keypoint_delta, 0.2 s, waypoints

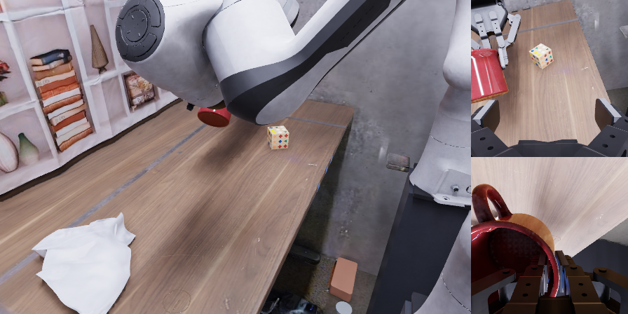R -5 299 812, -23 62 -75, 97 14 -19, 8. L 7 230 614, 32 54 78, 86 18 -48, 85. Camera 516, 0 49 87, 100 0 0

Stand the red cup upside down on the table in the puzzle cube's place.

R531476522488446474471446474 L473538537517457516520447517
